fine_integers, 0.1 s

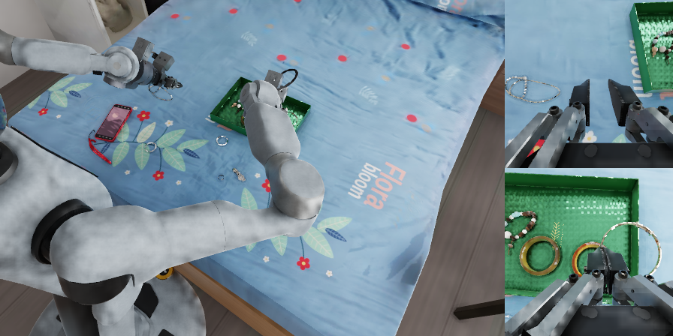R 706 -122 97, 57 10 -82, 15 -99 -1, 3. L 599 222 140, 65 2 -76, 2 -100 0, 24. Camera -16 -500 1011, 45 30 -84, 56 -83 0
70559,-12169,9698,-29333,-2152,-9254,320,59935,22153,14048,-29424,-363,-10787,2365

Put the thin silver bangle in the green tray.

73968,-7175,8231,-29352,-2468,-9286,0,59938,22148,14049,-29426,-345,-10805,2386
